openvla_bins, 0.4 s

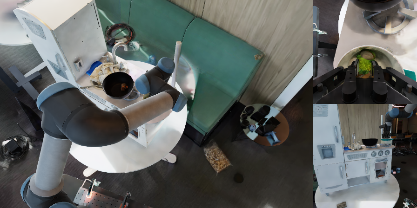R -31 -19 1214, -27 52 81, 32 -75 59, 26. Camera 1535, 0 -52 -85

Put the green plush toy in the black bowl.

128 125 124 128 128 128 78
